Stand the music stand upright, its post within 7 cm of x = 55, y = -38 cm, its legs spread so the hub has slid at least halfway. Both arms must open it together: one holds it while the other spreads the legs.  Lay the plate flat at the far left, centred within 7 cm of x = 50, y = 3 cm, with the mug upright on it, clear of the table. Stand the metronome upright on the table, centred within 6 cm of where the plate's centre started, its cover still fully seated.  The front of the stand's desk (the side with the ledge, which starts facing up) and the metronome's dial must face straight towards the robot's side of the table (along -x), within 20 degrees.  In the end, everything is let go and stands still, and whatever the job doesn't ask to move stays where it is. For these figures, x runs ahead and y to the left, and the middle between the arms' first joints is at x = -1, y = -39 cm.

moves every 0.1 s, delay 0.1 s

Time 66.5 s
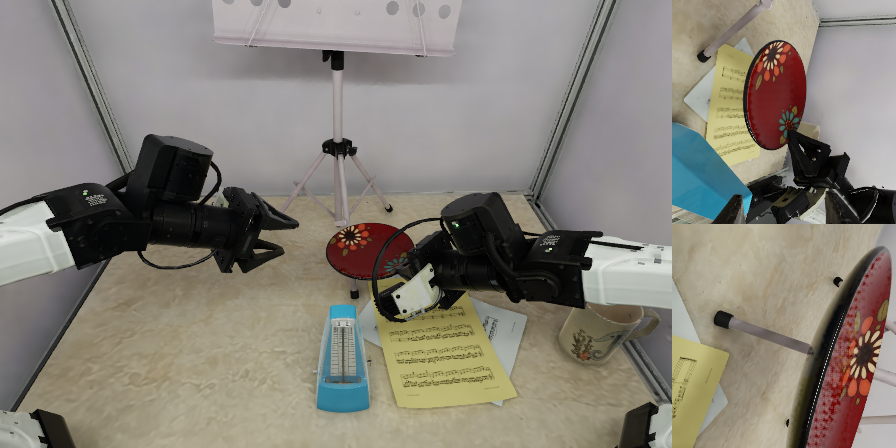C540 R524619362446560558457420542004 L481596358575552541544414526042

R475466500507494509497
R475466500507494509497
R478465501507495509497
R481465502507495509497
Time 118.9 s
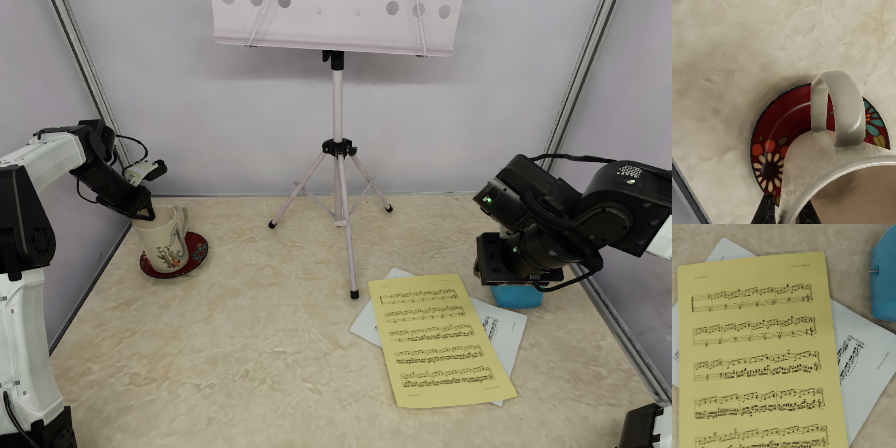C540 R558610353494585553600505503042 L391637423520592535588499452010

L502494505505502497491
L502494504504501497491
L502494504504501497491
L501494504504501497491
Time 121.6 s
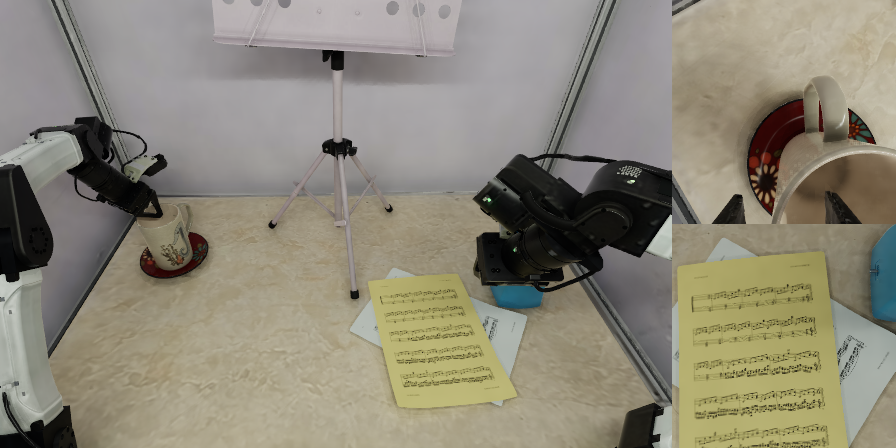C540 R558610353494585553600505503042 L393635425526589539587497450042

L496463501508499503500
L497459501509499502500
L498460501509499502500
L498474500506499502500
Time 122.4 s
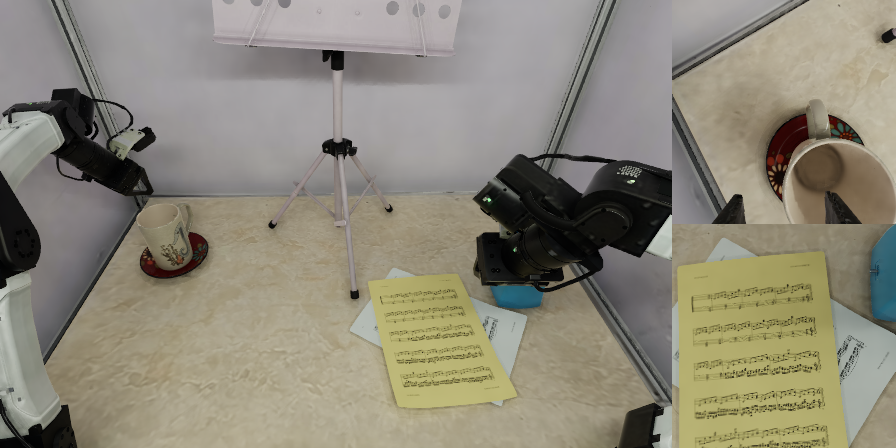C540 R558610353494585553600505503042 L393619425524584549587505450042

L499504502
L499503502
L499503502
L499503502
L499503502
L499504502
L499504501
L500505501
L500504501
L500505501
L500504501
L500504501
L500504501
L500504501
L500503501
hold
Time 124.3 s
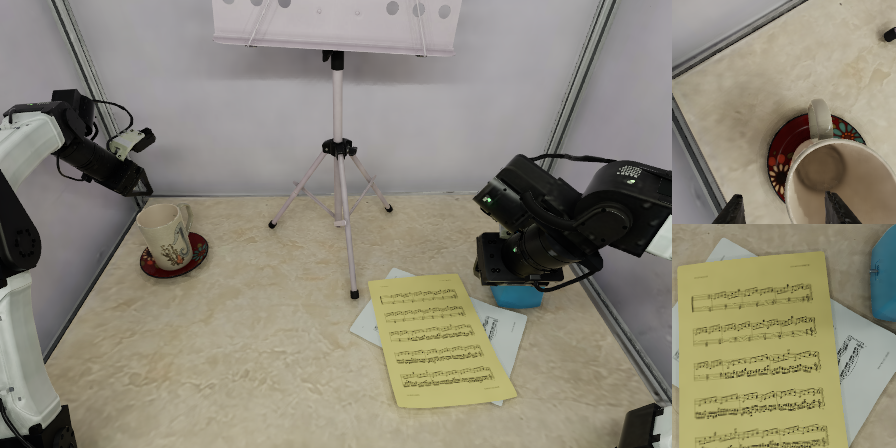C540 R558610353494585553600505503042 L392619425523584549587505450042

done
